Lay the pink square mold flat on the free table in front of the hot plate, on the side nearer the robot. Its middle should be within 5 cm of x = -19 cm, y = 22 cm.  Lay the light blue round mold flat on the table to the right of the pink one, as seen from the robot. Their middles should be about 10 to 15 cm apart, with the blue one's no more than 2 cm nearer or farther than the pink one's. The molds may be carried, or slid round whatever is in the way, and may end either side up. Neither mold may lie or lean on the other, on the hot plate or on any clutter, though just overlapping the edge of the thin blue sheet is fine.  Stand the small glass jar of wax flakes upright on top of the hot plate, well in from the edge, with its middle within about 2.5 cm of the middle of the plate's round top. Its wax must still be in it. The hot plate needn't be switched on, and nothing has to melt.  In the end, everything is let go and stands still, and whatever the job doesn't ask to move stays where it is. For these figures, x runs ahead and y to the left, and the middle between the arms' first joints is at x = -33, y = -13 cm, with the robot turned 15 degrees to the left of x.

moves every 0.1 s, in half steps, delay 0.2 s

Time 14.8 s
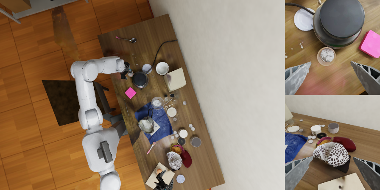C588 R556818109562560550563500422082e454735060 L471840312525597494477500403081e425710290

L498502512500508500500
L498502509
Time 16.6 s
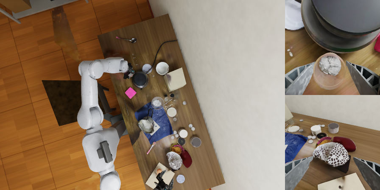C588 R556818109562560550563500422082e454735060 L475857313525597492471500404054e428727295

L499502502500498500483
L497502500500498500483
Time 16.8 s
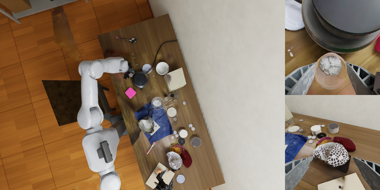C588 R556818109562560550563500422082e454735060 L475857313525597492471500404054e428727295

L497474500
L497448500
L508422499
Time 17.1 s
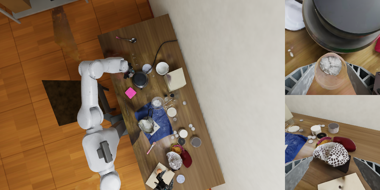C588 R556818109562560550563500422082e454735060 L474856313524597492472499404054e427725295

L511408499
L512412502
